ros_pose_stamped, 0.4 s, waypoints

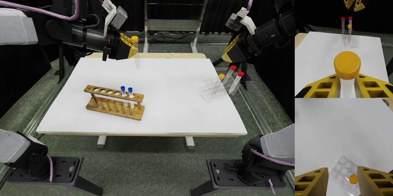R 315 -278 217, 35 54 -76, 86 -52 2, 34. L 285 35 252, 18 -92 -35, -98 -19 1, 15. Camera -104 -18 466, 66 2 -75, 2 -100 -1
right_pose: {position: {x: 0.3151, y: -0.2784, z: 0.2171}, orientation: {x: -0.816, y: -0.466, z: -0.303, w: 0.160}}
right_gripper: {position: 0.0338}
left_pose: {position: {x: 0.2854, y: 0.0350, z: 0.2519}, orientation: {x: 0.637, y: -0.520, z: 0.437, w: 0.365}}
left_gripper: {position: 0.0146}

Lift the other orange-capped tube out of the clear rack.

right_pose: {position: {x: 0.3191, y: -0.3084, z: 0.1664}, orientation: {x: -0.810, y: -0.470, z: -0.305, w: 0.174}}
right_gripper: {position: 0.0344}
left_pose: {position: {x: 0.2585, y: 0.0972, z: 0.2227}, orientation: {x: 0.634, y: -0.535, z: 0.420, w: 0.369}}
left_gripper: {position: 0.0093}
